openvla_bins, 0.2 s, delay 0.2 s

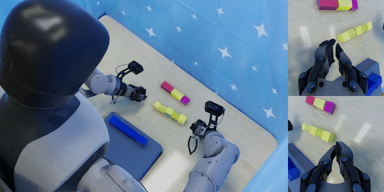R 203 113 1433, -24 -29 93, 87 37 34, 0. L -1 3 1497, 74 25 63, 51 40 -76, 0. Camera 1369, 0 -48 -88

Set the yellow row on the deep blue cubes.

128 127 129 129 128 128 0 128 128 128 128 128 128 0
